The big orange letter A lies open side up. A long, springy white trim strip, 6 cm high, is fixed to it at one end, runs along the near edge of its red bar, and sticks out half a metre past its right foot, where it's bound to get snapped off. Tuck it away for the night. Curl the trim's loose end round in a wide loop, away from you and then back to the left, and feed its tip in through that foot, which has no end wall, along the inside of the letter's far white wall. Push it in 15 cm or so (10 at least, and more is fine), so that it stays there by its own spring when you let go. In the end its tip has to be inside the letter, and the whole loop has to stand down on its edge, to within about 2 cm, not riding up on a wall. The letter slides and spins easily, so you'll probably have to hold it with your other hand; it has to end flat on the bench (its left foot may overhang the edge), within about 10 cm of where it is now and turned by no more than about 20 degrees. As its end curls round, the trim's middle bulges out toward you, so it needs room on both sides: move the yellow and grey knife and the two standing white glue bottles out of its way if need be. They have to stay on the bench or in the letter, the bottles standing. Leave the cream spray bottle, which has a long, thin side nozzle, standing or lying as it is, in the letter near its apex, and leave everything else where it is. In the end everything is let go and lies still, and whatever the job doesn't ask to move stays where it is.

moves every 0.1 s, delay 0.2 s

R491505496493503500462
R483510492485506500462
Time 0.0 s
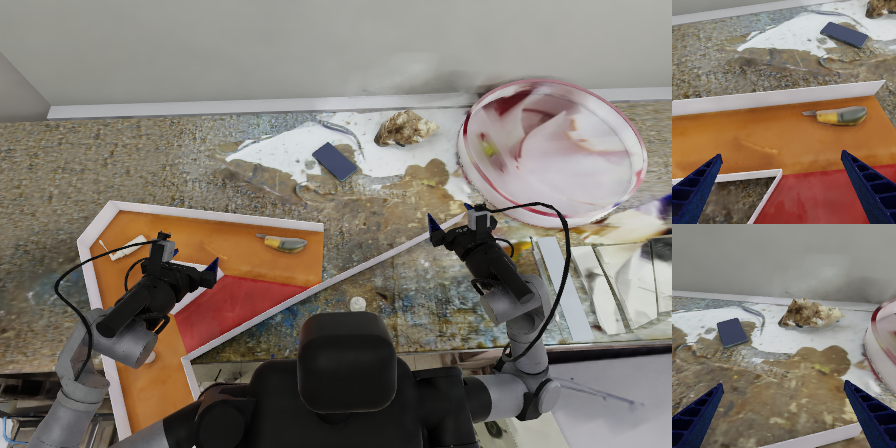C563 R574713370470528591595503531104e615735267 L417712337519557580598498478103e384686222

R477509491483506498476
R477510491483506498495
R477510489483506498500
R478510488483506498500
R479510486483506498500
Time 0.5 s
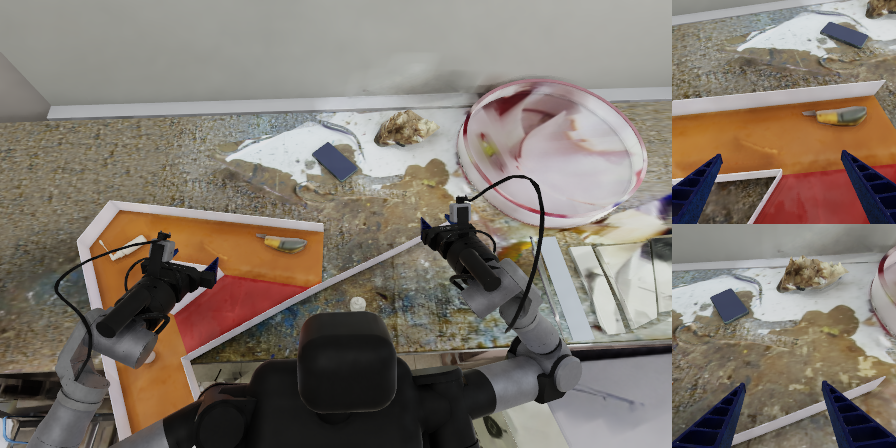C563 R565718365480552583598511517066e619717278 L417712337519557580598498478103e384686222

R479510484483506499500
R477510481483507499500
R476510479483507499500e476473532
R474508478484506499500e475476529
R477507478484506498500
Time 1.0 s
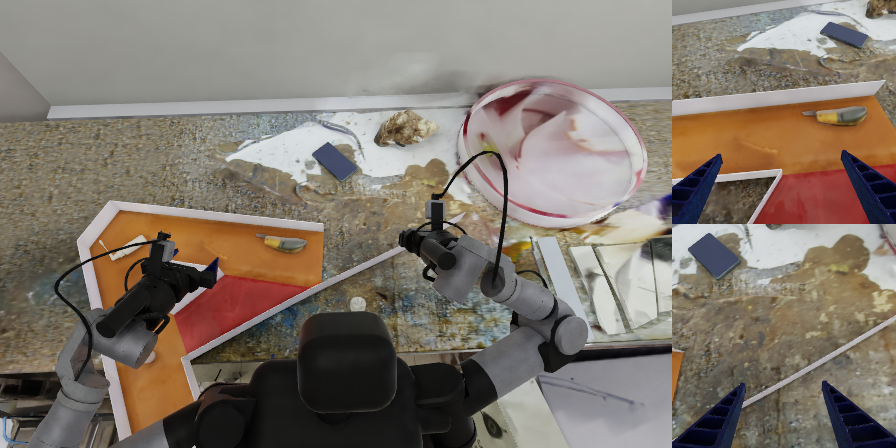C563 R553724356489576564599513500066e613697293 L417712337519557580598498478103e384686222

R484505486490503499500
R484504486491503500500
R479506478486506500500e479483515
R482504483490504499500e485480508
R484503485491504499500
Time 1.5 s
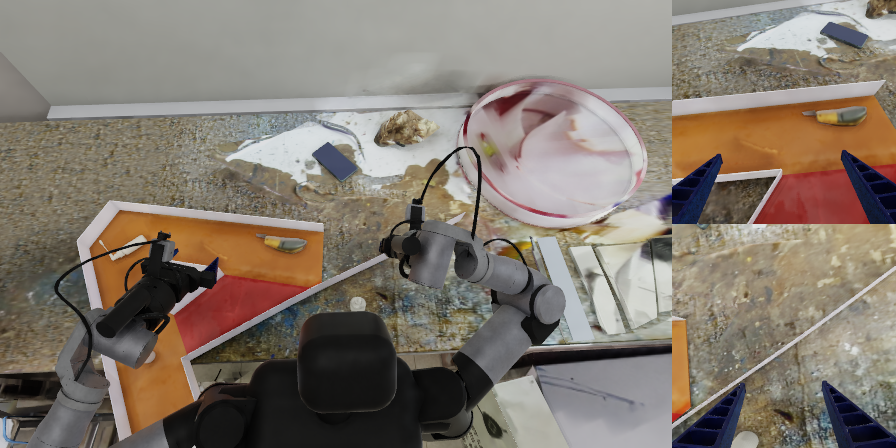C563 R543728346495590544599511488066e602691306 L417712337519557580598498478103e384686222

R478505477487505500500
R481504481489504500500
R482503482490504499500e483485506
R480503479488505499500e482484505
R481502481490504500500
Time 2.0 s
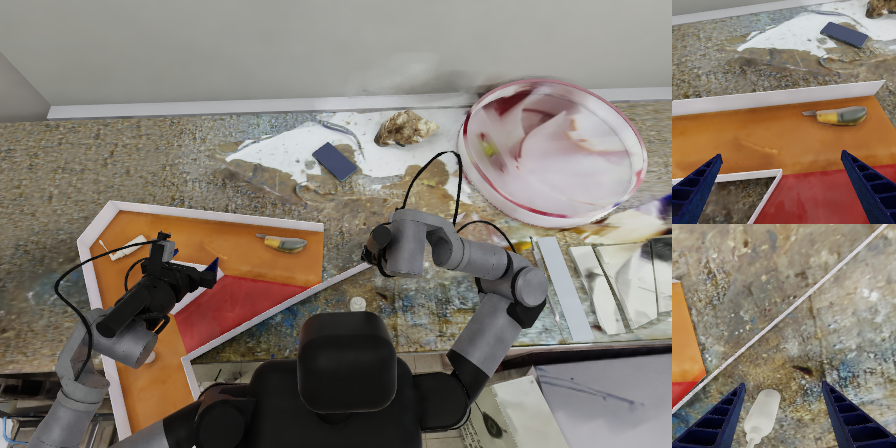C563 R533730336498597525597508478066e592685312 L417712337519557580598498478103e384686222

R489502490494502500500
R491501492495502500500
R490501489494502500500e494485498
R490501490495502500500e495482496
R494501494497503499500
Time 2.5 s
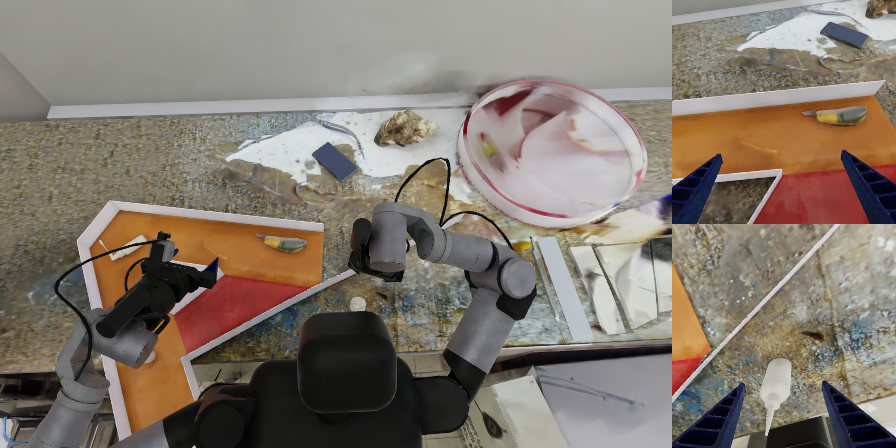C563 R525732328499599510596504471066e585681315 L417712337519557580598498478103e384686222

R495501494497502499500
R494501494497501500500
R495501495497501500500e497486495
R495501495497501500500e498483493
R496500497498502499500
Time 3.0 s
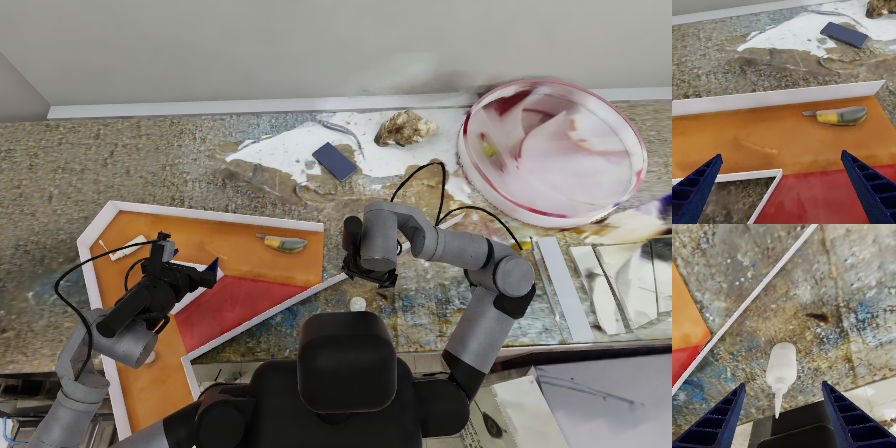C563 R521732324500600504595502469066e583677314 L417712337519557580598498478103e384686222

R497501497
R498500499
hold
hold
hold
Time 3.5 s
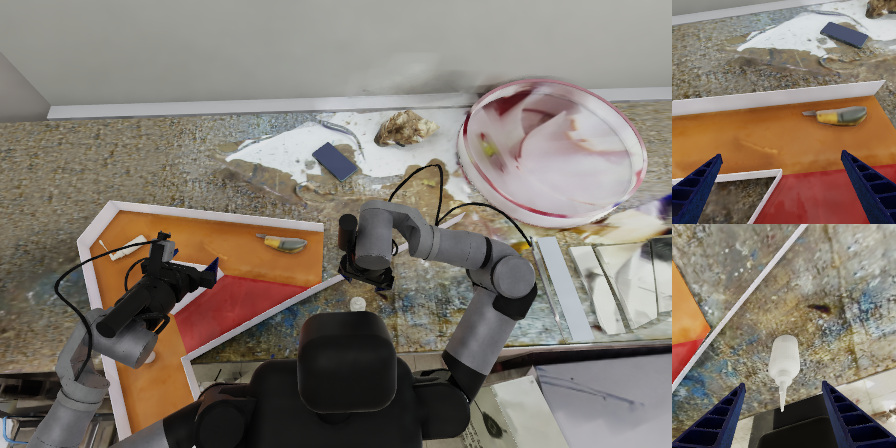C563 R520732323500600501594500467066e582673313 L417712337519557580598498478103e384686222

hold
R498514494
R497528488
R499526488
R498526489
R497528489
R499523490e501503501
R500519494e501503501
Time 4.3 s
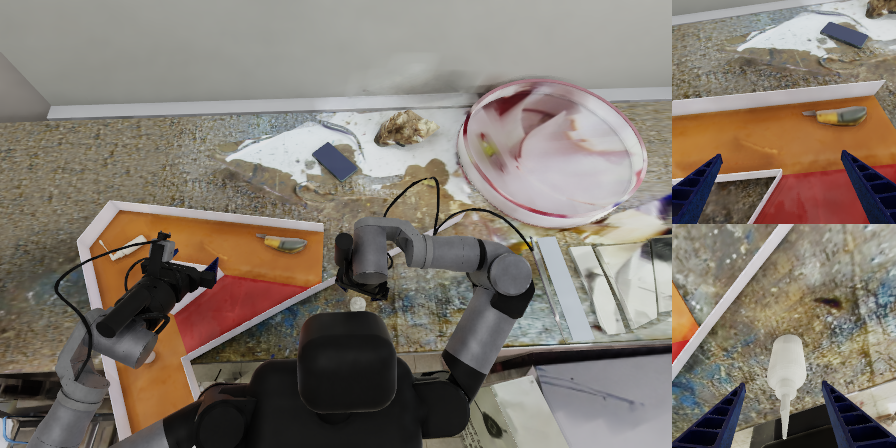C563 R518744318500600501594501466066e582676314 L417712337519557580598498478103e384686222

R500518497
R500517497
R500513497
R500507498499500500460
R500502499499500500460
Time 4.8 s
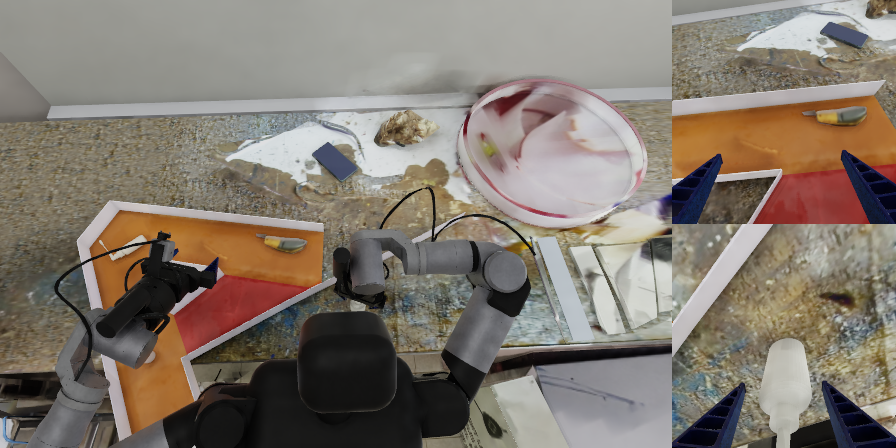C563 R517753316500600501594500467066e582679315 L417712337519557580598498478103e384686222

R500501499499500501460
R500501499500500501465
R500500500500500500465
R500500500500500500465
R500490500
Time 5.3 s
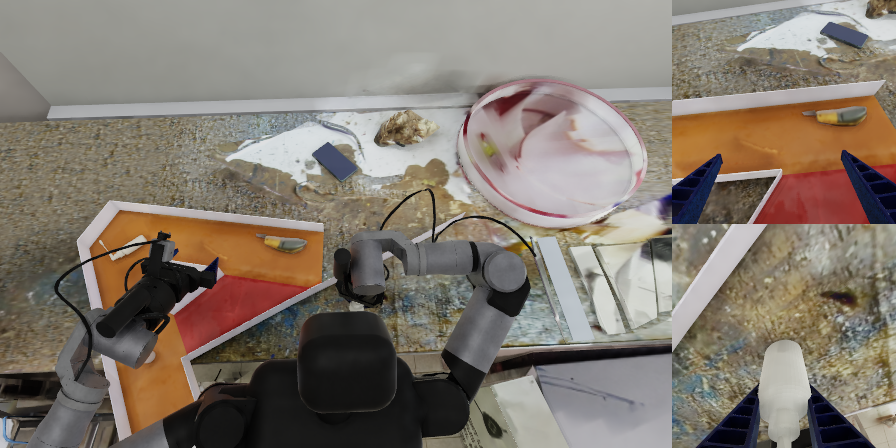C563 R518754316500600500594500467036e582680315 L417712337519557580598498478103e384686222

R500480500
R499485502
R499495502
hold
hold
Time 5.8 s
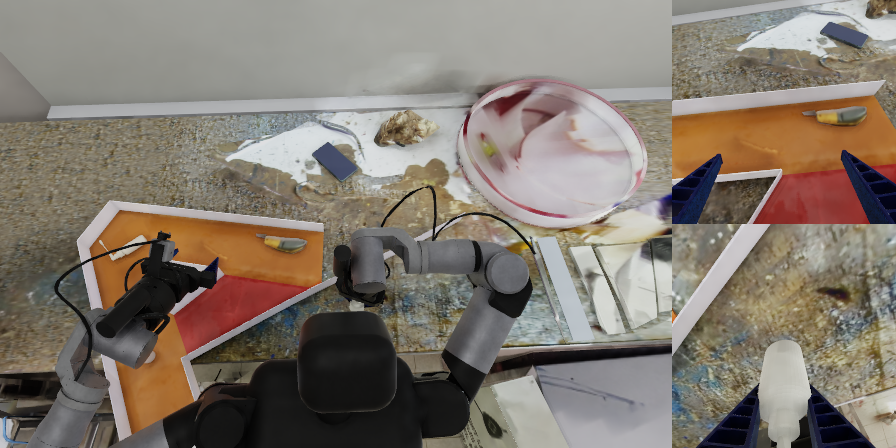C563 R517749315500600500594500467036e583678314 L417712337519557580598498478103e384686222

R515499505500503500490
R529499508500507500490
R535501508500509500490
R522501503500505500490
R522500504500505500490
R529500506500506500490
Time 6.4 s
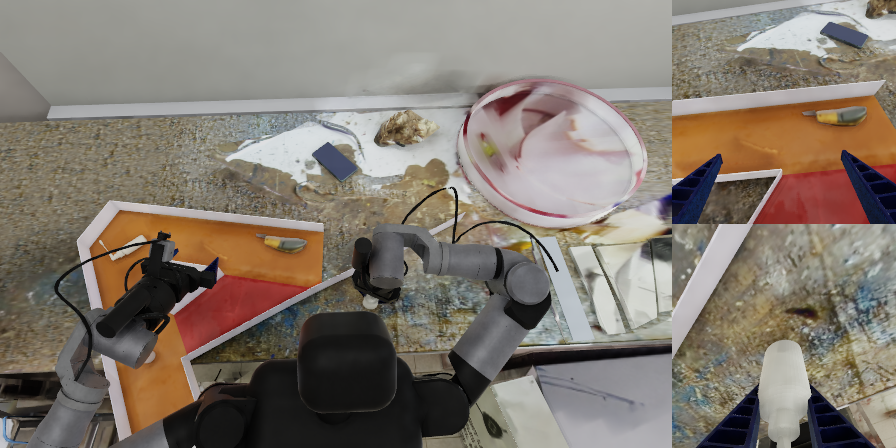C563 R528749318500600501591501458036e592678309 L417712337519557580598498478103e384686222

R535501508499508500490
R522501504499505500490
R522501504500506500490
R529501506500507500490
R535501508499509500490
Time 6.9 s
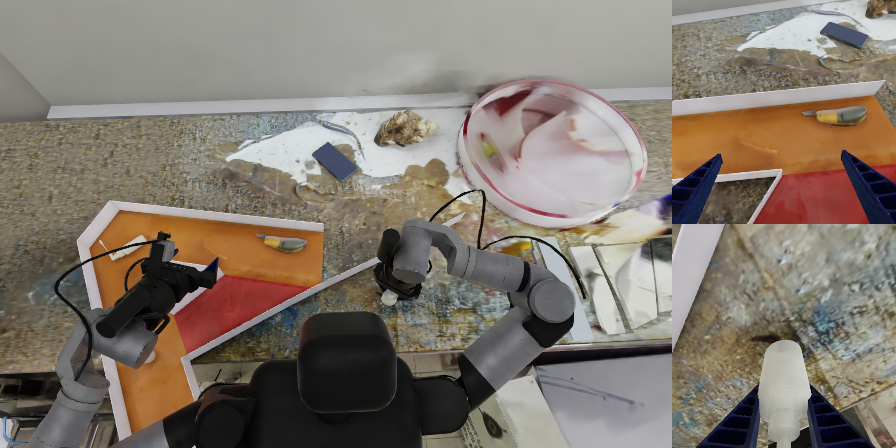C563 R541749321500600501586501449036e602678301 L417712337519557580598498478103e384686222

R522501505499506500490
R522501505500506499490
R530501507500507500490
R536501508500509500490
R522501505500506500490
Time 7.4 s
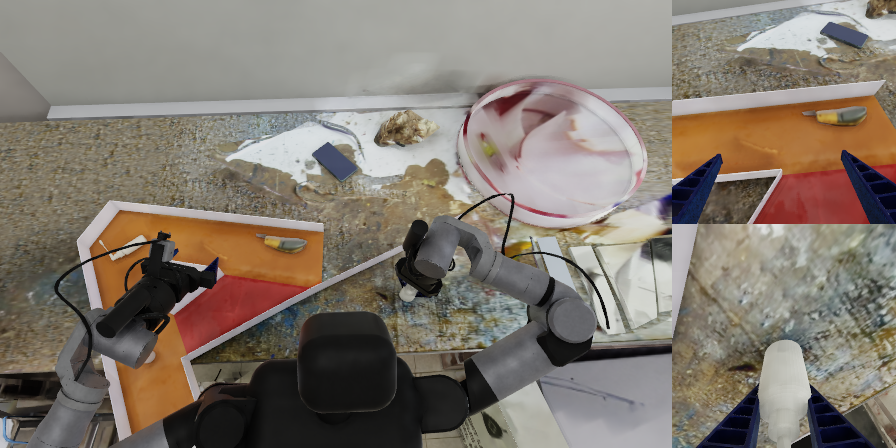C563 R555749324500600501580501439036e610678292 L417712337519557580598498478103e384686222

R522501505499506500490
R530501507499507500490
R536501508500509500490
R522501504500506500490
R522501505499506500490
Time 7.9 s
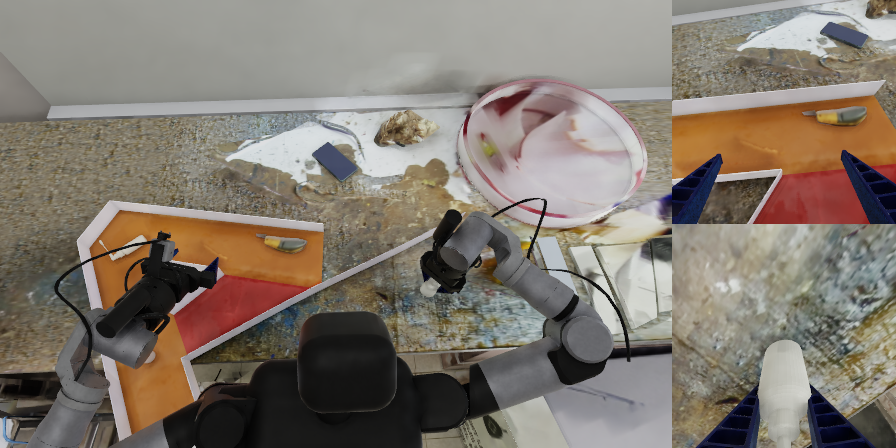C563 R570749327500600501571501430036e615678283 L417712337519557580598498478103e384686222

R528501507499507500490
R532501507500509499490
R524501505500506500490
R518503503500505500490
R515505503500505500490
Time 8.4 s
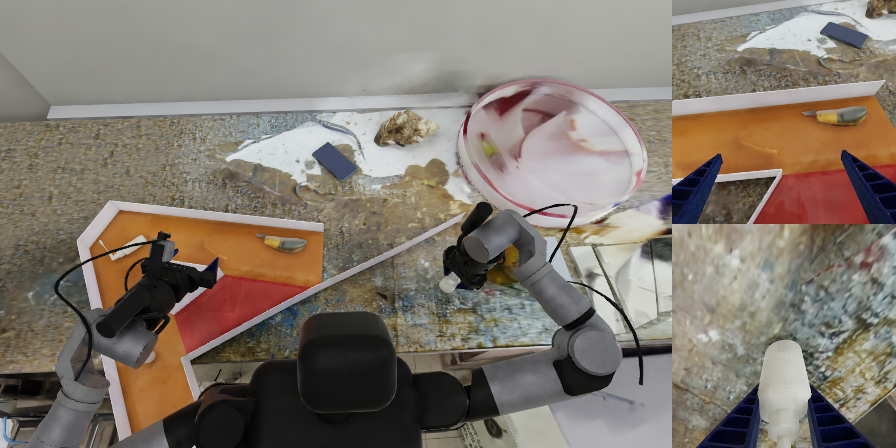C563 R584749331500600501563501422036e617678278 L417712337519557580598498478103e384686222

R513505503499503500490
R511505502499502500490
R509504501500502500490
R506503501
R503504501
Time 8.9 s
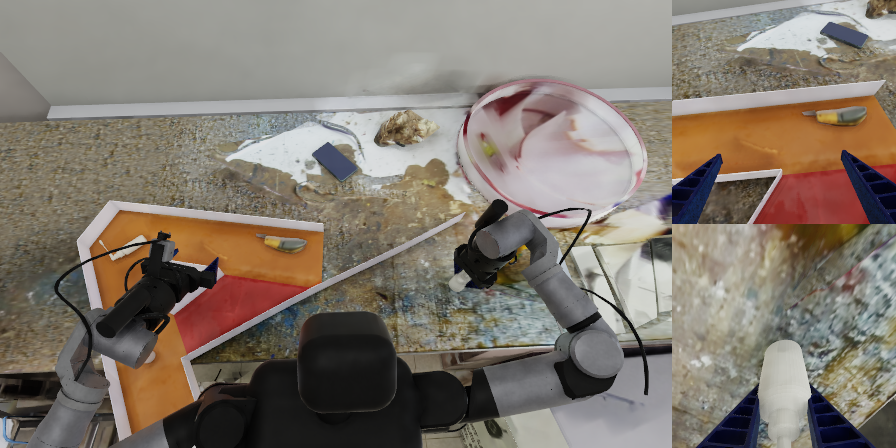C563 R590751332500600500558500419036e618679276 L417712337519557580598498478103e384686222

R501507500
R501509499
R501508499
R501504499500501500527
R500502499500501500527
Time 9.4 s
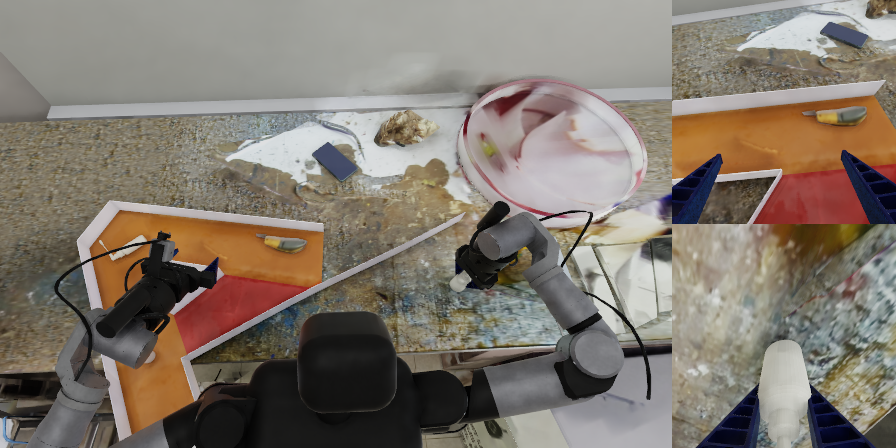C563 R591753332500600501557501418036e618679275 L417712337519557580598498478103e384686222

R500501499499500500522
R500501499499500500505
hold
hold
hold
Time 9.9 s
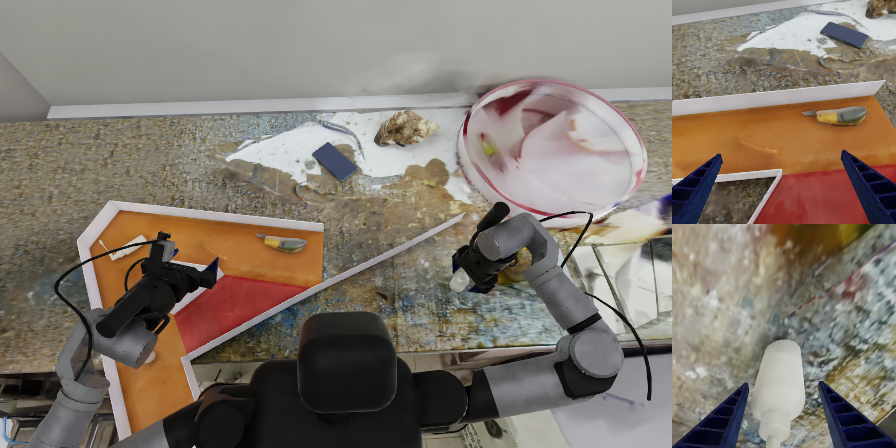C563 R592754332500600501557501418061e618679275 L417712337519557580598498478103e384686222

hold
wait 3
R493488495 L498507498499504501460
R486475491 L495514497498508501460
R484470492 L493515497498508500460
R481474500503500498500 L493515497498508501473
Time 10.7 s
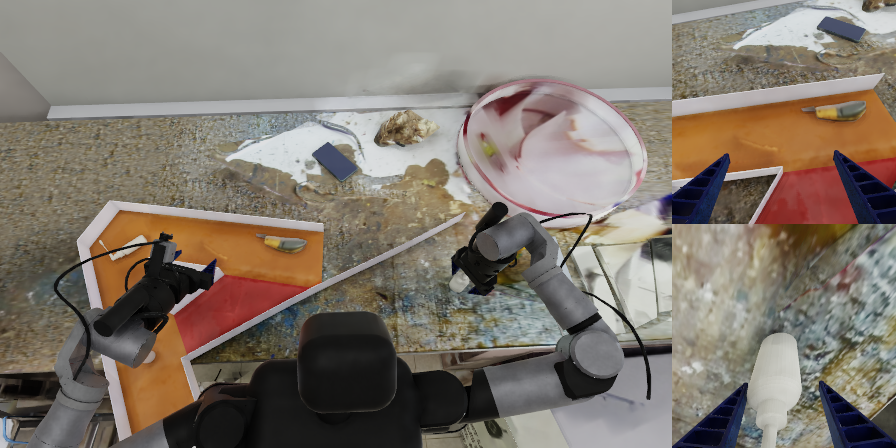C563 R590751330500600499556499417061e618679276 L417715337522558578596500473081e384687222

R476476507504500496500 L494517496498509501485
R476480508504499496500 L494515496498508501495
R478489516504500495482 L494515497497507501500
R477496525505501494482 L494515497497508501500
R477497526505501494490 L494515497498508501500
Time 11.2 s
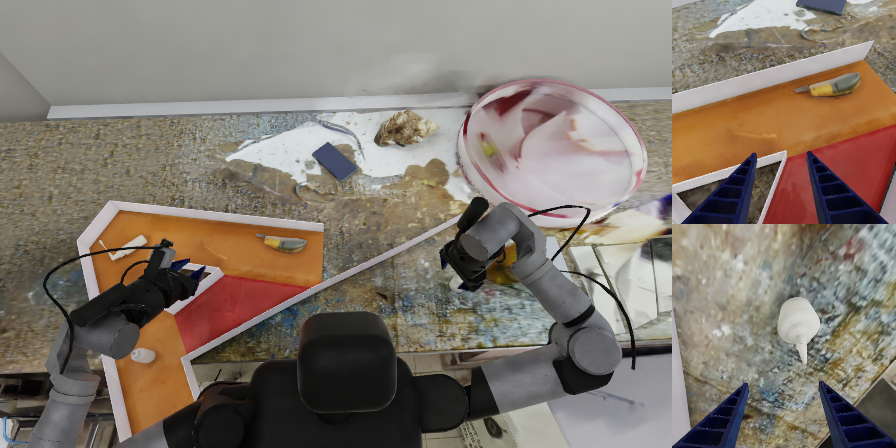C563 R579740331505600503555500417058e615677281 L414723335532562572591501458045e383690222

R479498526505501494500 L494515497498508501500
R478500527505501494500 L495517496497509501500
R480500525504502494500 L495515497497508501500
R482502527505502493500 L494515497498508501500
R484503528506502492500 L495515497498509501500
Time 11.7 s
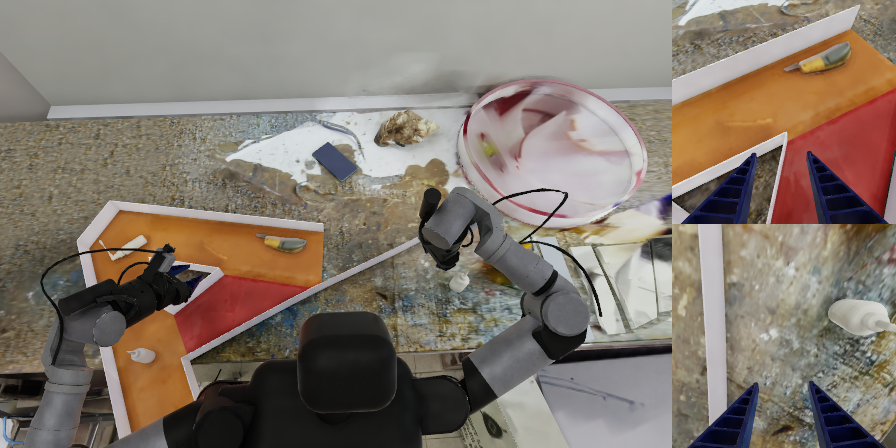C563 R568740345517598510553500415044e605677297 L411731333541566563583502444045e382691225

R485503524505502493500e473492518 L495514497497507500500
R490501516503502495500e480489510 L497509499498504500500
R496502514503502495500 L497507499499504501500
R497504514503502495500 L498507498499505501500
R496504512503501496500 L498507499499504500500
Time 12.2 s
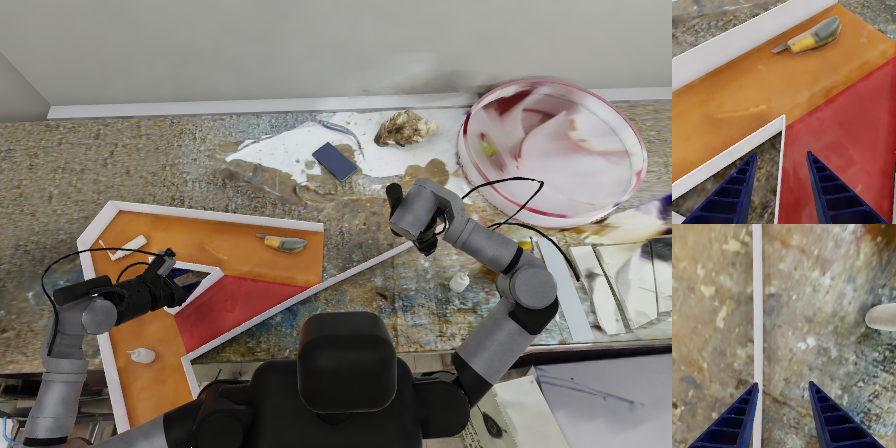C563 R561742356529594516550500413044e594676307 L408738331547569555575501434045e380692229

R497502510503501497500 L498506499499503500500
R498502508502501498500e491493502 L499504499499503500500
R498501507502501498500e491492501 L499503500e498509504
R500500507502501498500 L499503500500502500500e498511503
R499501507502501498500 L499502500
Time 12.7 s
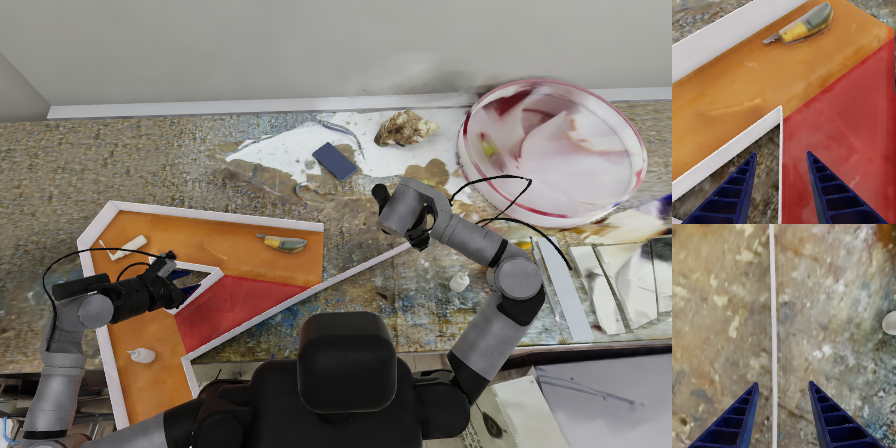C563 R560745361535592519548500412044e588675311 L407741331550571550570500429045e380692231

R499501506 L499502500500502501500
R498501506501500498500 L499503499
R499500504
Le499505502
R501498501 Le499505502
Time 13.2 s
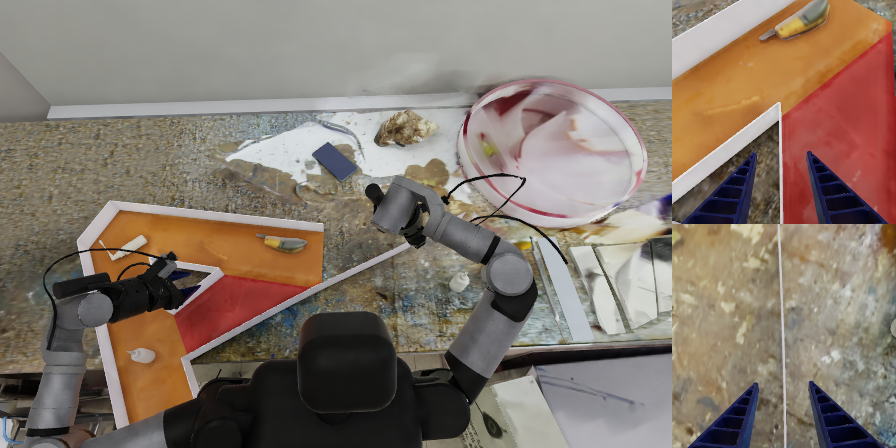C563 R559746364538590520547500412044e585675312 L407743330551571548568501427045e379694232

R501498501
R501498501
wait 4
R502513501 L501513502
R503526502 L502526504
R504532500 L504530502
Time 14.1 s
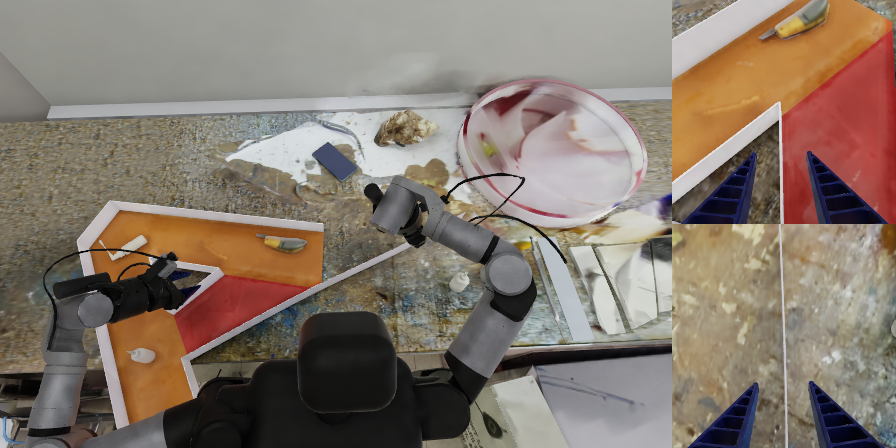C563 R560746365539590521547501412044e585675312 L407744331551571549568501427045e379696232

R503527500 L504524502
R501522500 L503519502e498513504
R500513499 L502511502e498515503
R500511499 L503507502
R500511500 L502508502
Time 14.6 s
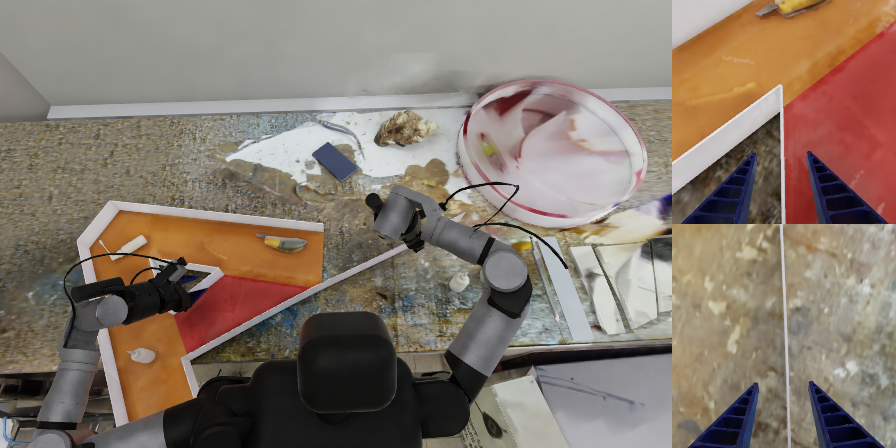C563 R562757366539590521546501411044e586680314 L408756332551571548569501427045e378698233

R501512499 L502510501
R500510499 L502508501e499513502
R499509499 L501506501e499516502
R499508499 L502504502
R500508499 L501505501
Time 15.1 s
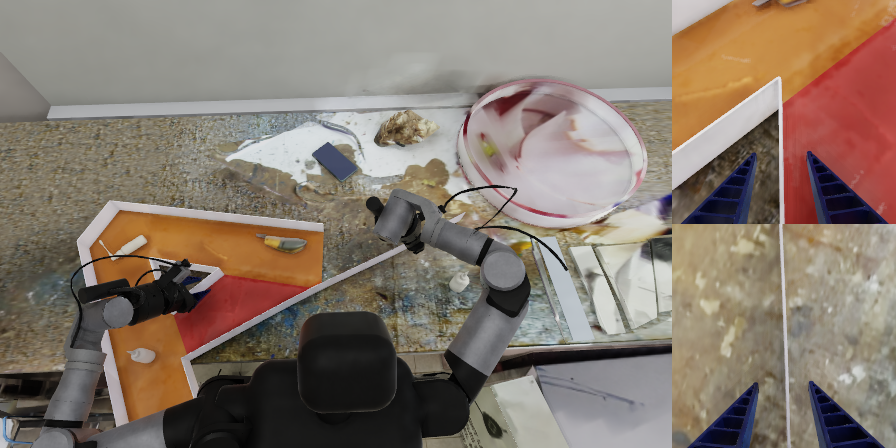C563 R562761366539590521547501411044e586681314 L408760332551571548568501427045e378702234

R500508499 L500505501
R499507499 L500504501e500512502
R499505499500500500460 L500502501500500500460e500512501
R499503499500500500460 L501500502500500499460
R499503499499500500471 L500499501500500500470
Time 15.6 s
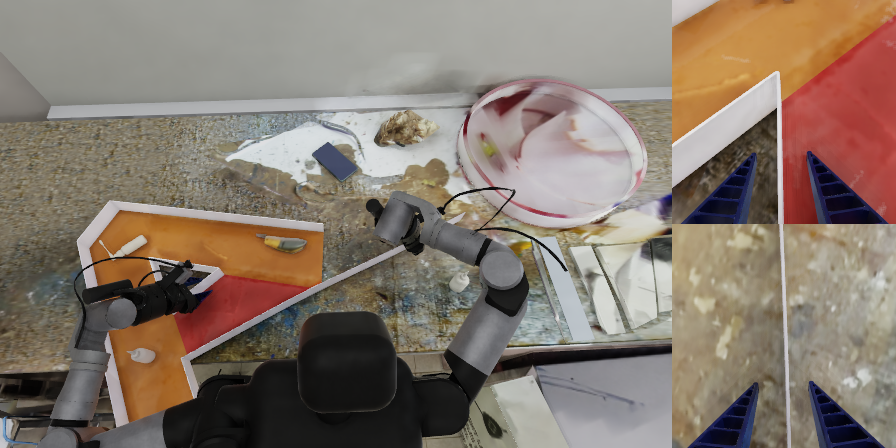C563 R563764366539590521546501411037e586682314 L409762332551571548568501427038e378706234

R499502499499500500490 L500500500500500500489
R499502498
R499502498
R499502499
R499502499
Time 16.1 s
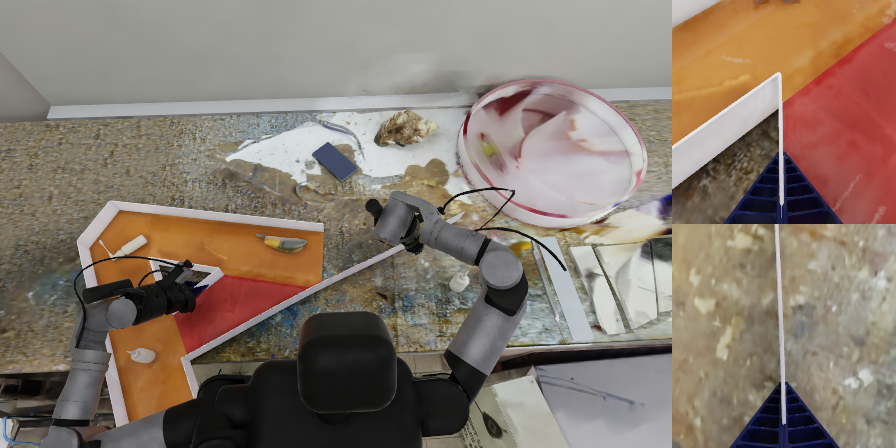C563 R562764367539590521546501411002e587682314 L409763333551571548568500427003e378708234

R499502499
R499502499
R499502499
R499502499
R499502499
R499502499
R499502499
R499502499
R499502499
R499502499
R499502499
R499502499
R498496498500491501499
R497490497500483501499
R495486497500481501499
R492484499501481501499
R490488498501481501499
R488490496501480501499
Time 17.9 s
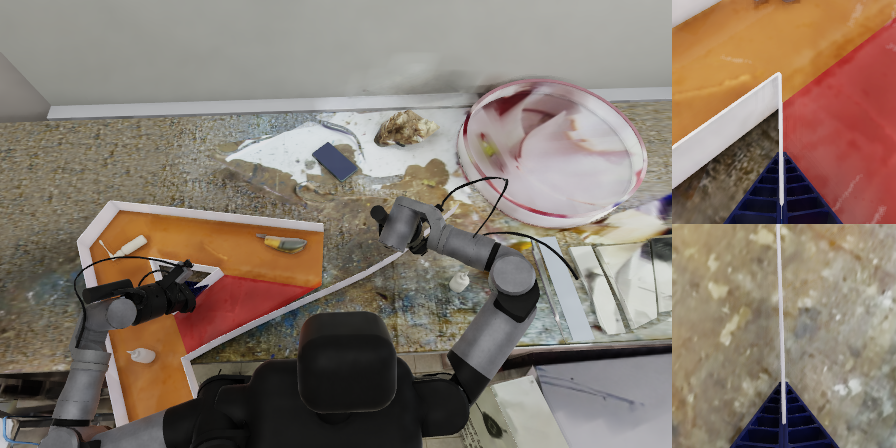C563 R562762365534590528565499424002e591681311 L409763333551571548568500427003e378708234

R487493494501480501499
R485495494501480501499
R483497492501480501499
R482497490500481501499e510504494
R481498487500480501499e509505494
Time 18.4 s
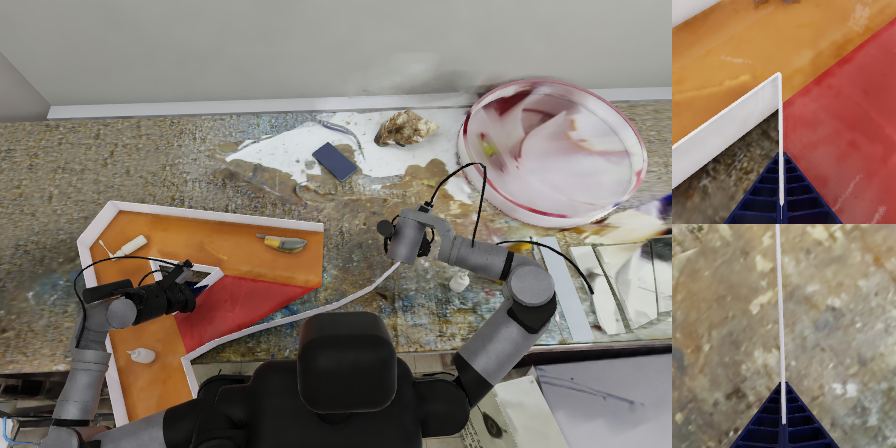C563 R558759362522590538587499451002e597679306 L409763333551571548568500427003e378708234

R480498486500480501499
R478498485500480501499
R477498484500480501499
R476499482500480501499
R475499480500480502499
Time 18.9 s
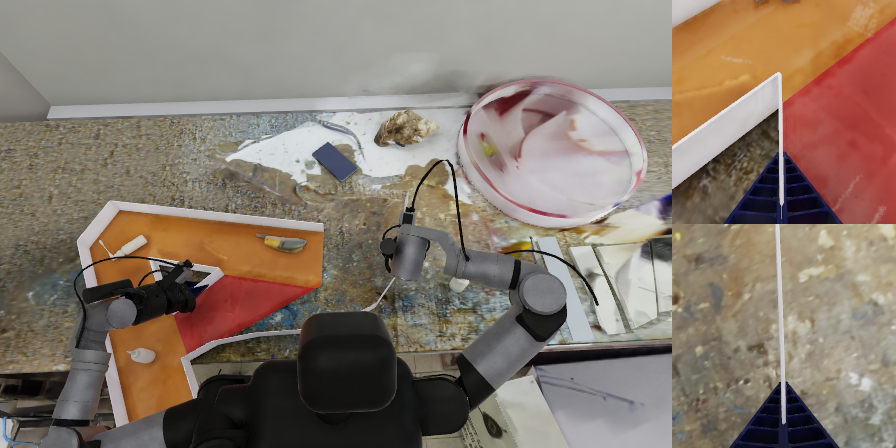C563 R549758356508590543599499485002e601679303 L409763333551571548568500427003e378708234

R474498479500480502499
R473498478500481501499
R471498476500480501498
R470498474500479502498e500504502
R471497475500481502498e499505503
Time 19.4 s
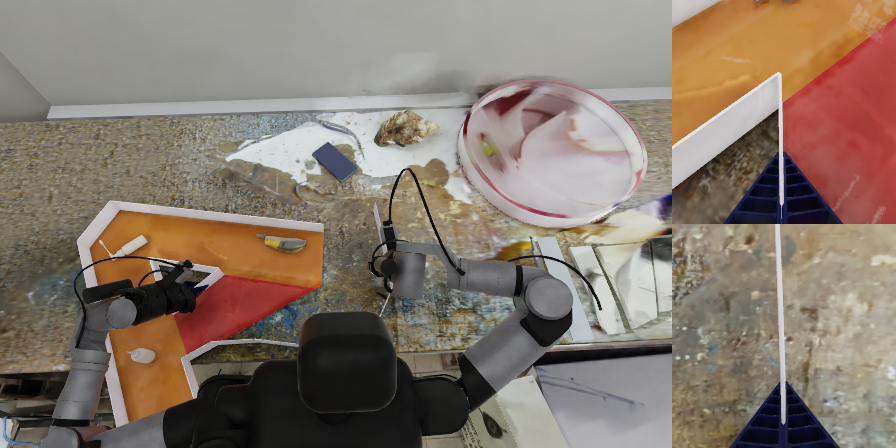C563 R539759346493590543598499519002e602679301 L409763333551571548568500427003e378708234

R475498477500484502498
R478498481500486502498
R486499488500492501498
R487499490500494501498
R486498490500493501498
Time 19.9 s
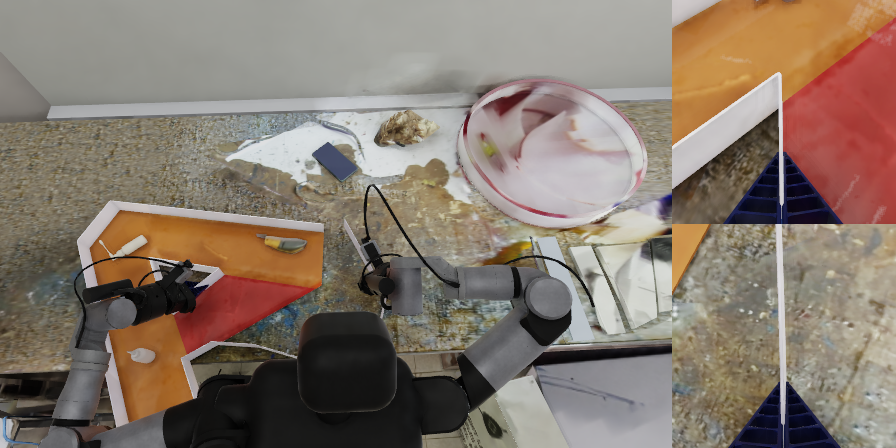C563 R529759337481590539589499545003e602680302 L409763333551571548568500427003e378708234

R486497490500492502498
R488497491500493502498
R489497491500495502497
R489498492500495501497
R488498492500494501497
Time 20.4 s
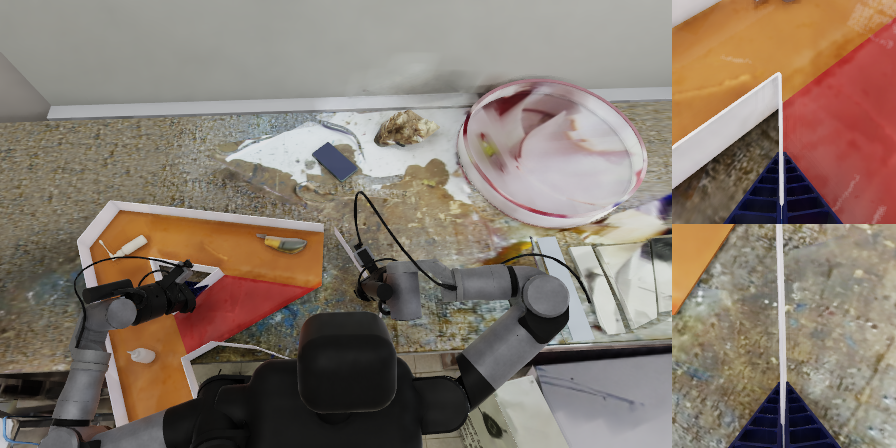C563 R525759333478590537585499553004e601680303 L409763333551571548568500427003e378708234

R489497492500494502497
R491497493500496502497
R493497496
R493497497
R493497498
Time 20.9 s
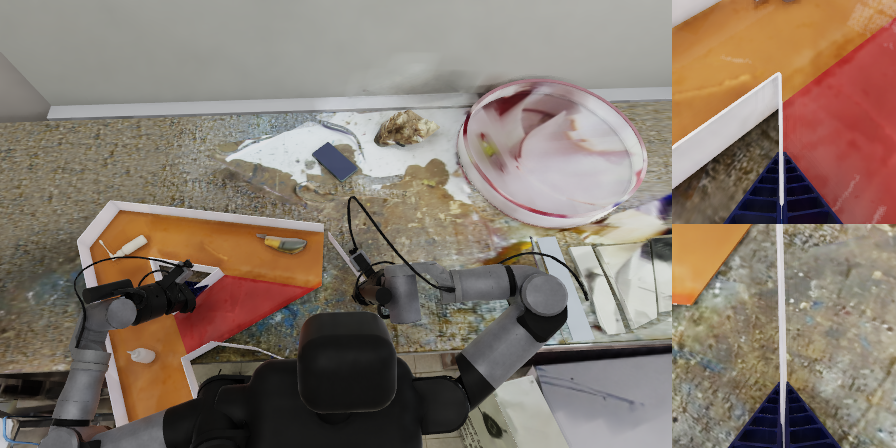C563 R523759331476590536582499558004e600680303 L409763333551571548568500427003e378708234

R494497498
R494497498
R494497498
R496498498
R497499498
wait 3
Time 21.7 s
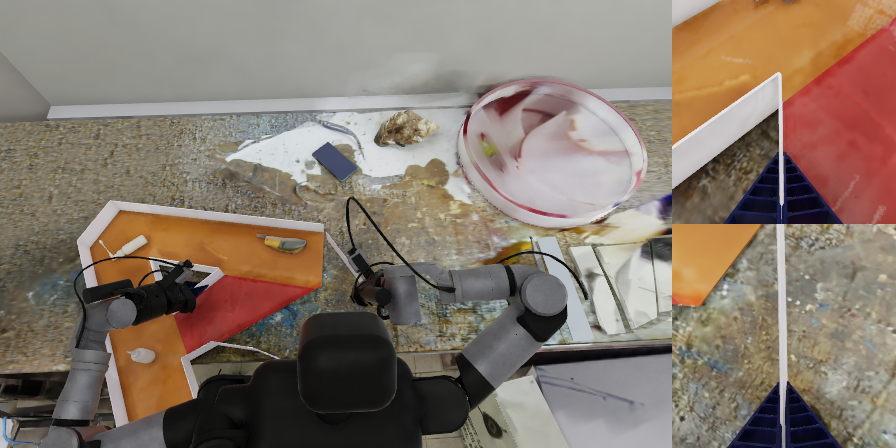C563 R522758330474590536581500559005e600680304 L409763333551571548568500427003e378708234

hold
R494502514500495500496
R488503527500491500496
R490505529499493500496
R490507528499494499496
R489508531499495499496
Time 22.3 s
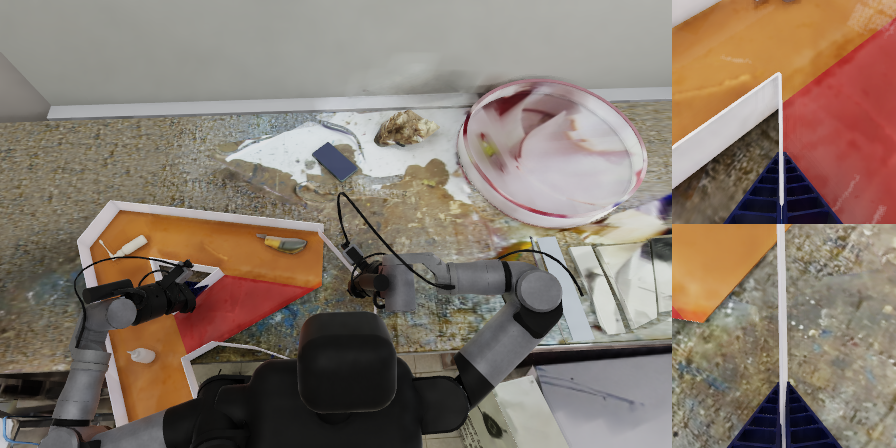C563 R518758337470589534575500566005e598681306 L409763333551571548568500427003e378707234

R491508527499496499496
R491508527499497499496
R489508530500497499496e484516514
R491507528500498499497e486516512
R489506526499498499497
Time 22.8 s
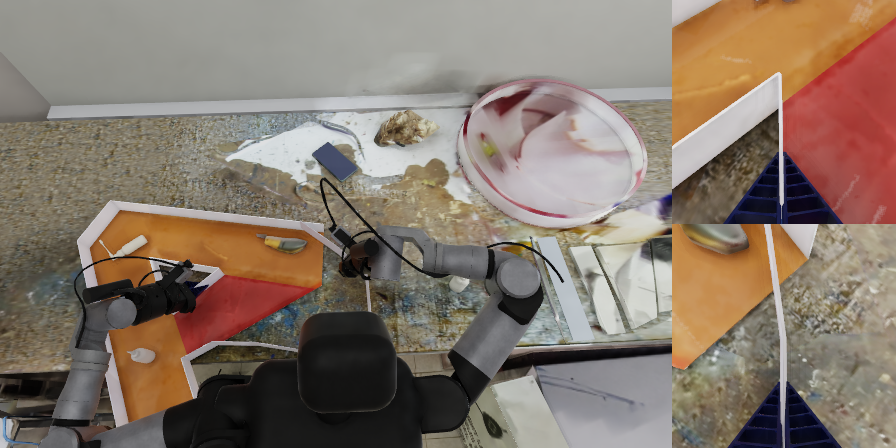C563 R510761351467589530567500574004e591685312 L409763333551571548568500427003e378707234

R488505526499497499498
R490504523500497499498
R497503516
R497503512500500499499
R495503512500498499499
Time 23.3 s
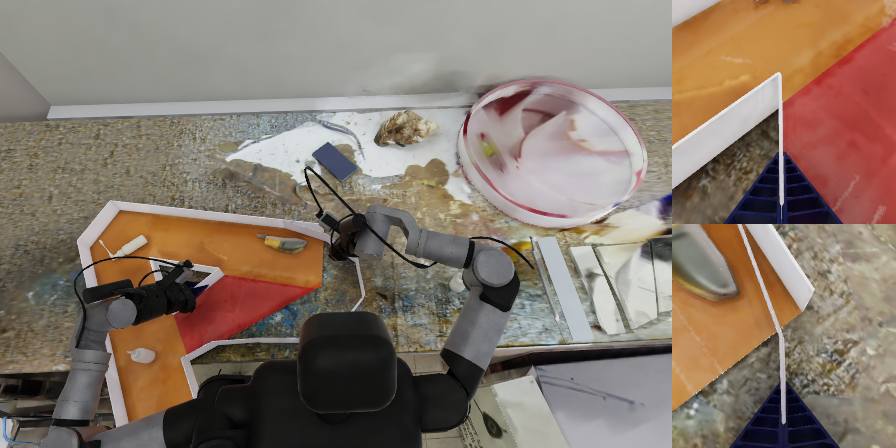C563 R502763363464590527561500579002e583691318 L409763333551571548568500427003e378707234

R496502511
R498501510500500499499
R499501509500499499499
R500502508
R500502508500500498499
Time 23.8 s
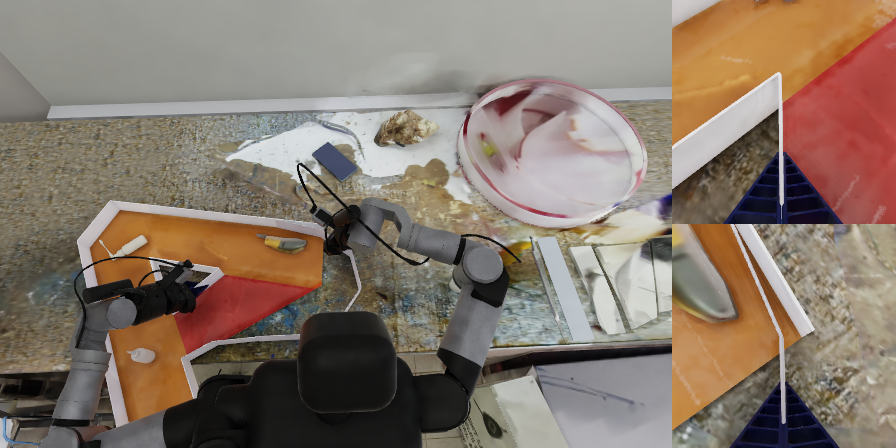C563 R498763367463589525558501582002e578692320 L409763333551571548568500427003e378707234

R500502507500499498499
R502502506
R505502505
R506502503
R507502503
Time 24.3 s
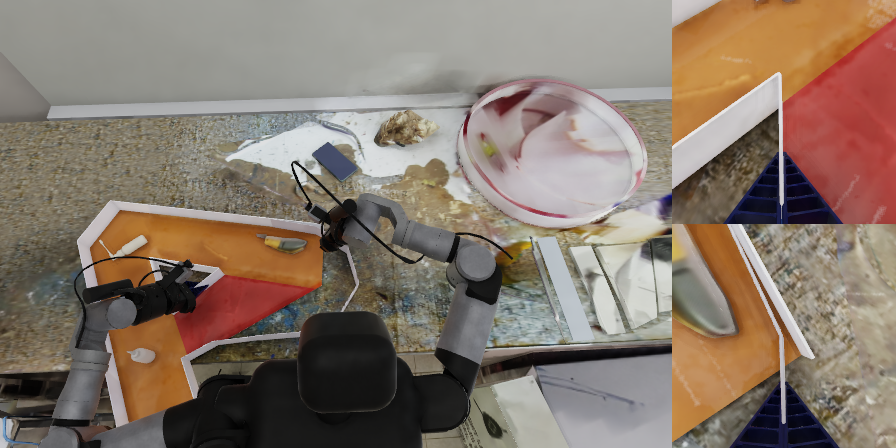C563 R495763369462589525555500583002e575693321 L409763333551571548568500427003e378707234

R507502502
R507502502
R507502503
R506502502
R505502501
R503501501
R503501501
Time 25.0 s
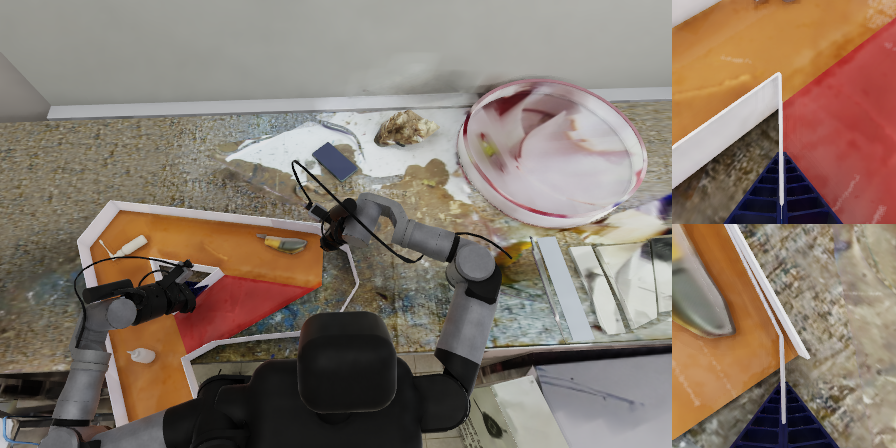C563 R496763370463589525556500583002e575693321 L409763333551571548568500427003e378707234

R502501501
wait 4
R501501500500500500527 L500500500500500500526
R501501500500500500527 L500500500500500500526
R499500500500500500518 L500500499500500500518
R498499499
